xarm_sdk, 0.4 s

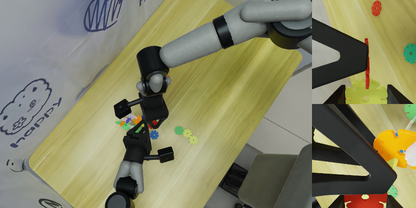R 376 18 154, -31 42 -85, 64 -57 -51, 32. L 396 44 142, 24 -84 -48, -36 38 -85, 31. Camera 330 91 875, 10 -17 -98, -86 -52 0
right.set_servo_cartesian([375.6, 18.5, 153.6, -148.9, -5.4, 44.9])
right.set_gripper_position(299)
left.set_servo_cartesian([396.5, 44.2, 142.4, -119.7, -12.2, -157.0])
left.set_gripper_position(296)

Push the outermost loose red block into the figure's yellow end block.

right.set_servo_cartesian([379.4, 18.4, 154.5, -148.3, -5.1, 45.1])
right.set_gripper_position(265)
left.set_servo_cartesian([398.7, 42.7, 146.0, -119.4, -11.9, -157.2])
left.set_gripper_position(0)
